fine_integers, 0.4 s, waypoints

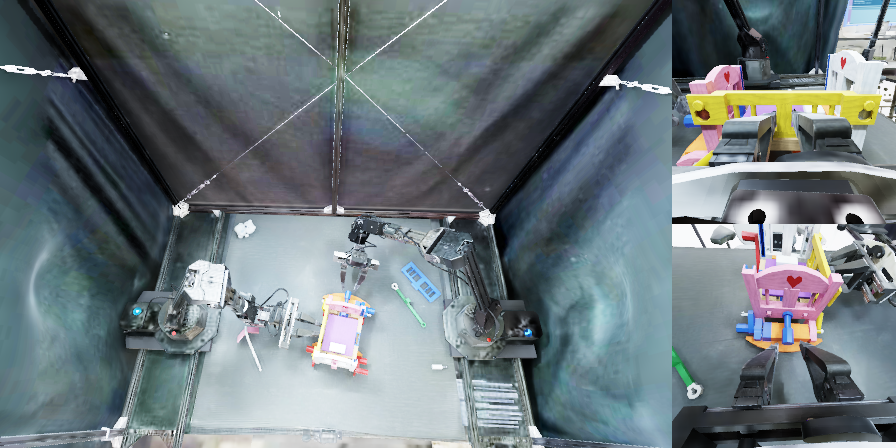R 112 -56 68, -80 19 -57, 16 98 10, 30. L -31 37 96, -18 -98 1, -98 18 0, 15. Camera -262 9 1215, 47 -1 -88, 2 -100 2
11156,-5590,6850,-1187,-21757,-2005,3027,-3062,3737,9596,10682,-12800,10818,1536

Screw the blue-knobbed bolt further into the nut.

9553,-5418,6050,410,-21798,-5717,3138,-3063,3938,9399,10828,-12858,10785,0
